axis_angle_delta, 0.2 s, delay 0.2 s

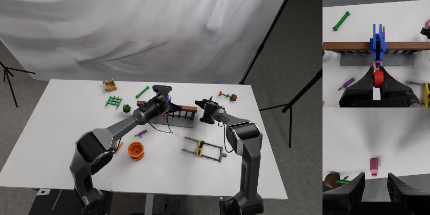R 539 -231 51, 69 -16 -71, 26 96 4, 38. L 387 27 215, 54 -5 -84, -7 -100 2, 9. Camera -98 10 910, 57 4 -82, 6 -100 0

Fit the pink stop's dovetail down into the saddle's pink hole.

right position: -0.1 -0.4 -0.3; rotation: -0.87 0.36 -0.34 1.5; gripper: 3.8
left position: 1.3 -0.2 0.2; rotation: -0.11 -0.97 -0.20 2.6; gripper: 0.0
